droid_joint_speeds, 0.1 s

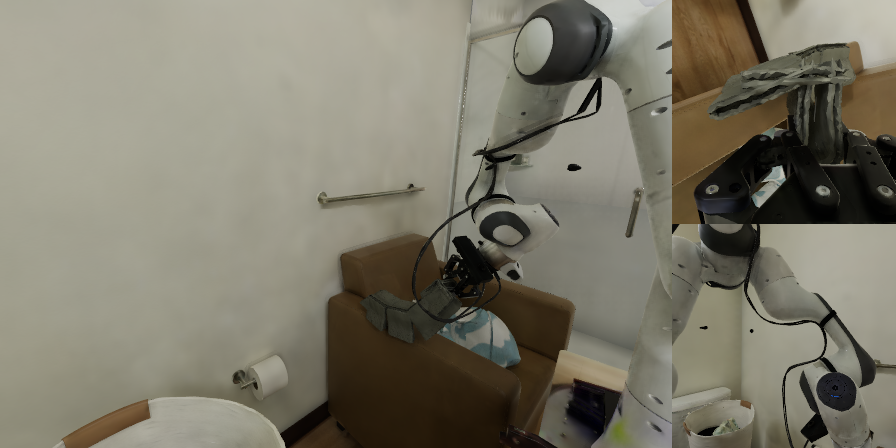R joints -7 19 -34 -141 109 144 -23, 421 -314 59, 65 0 -76, 69 -42 59, 36. Camera 131 530 458, 64 -73 -24, -75 -66 1

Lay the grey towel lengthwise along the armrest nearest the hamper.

[-0.09, 0.07, -0.02, 0.02, -0.04, -0.10, 0.05, 1.00]
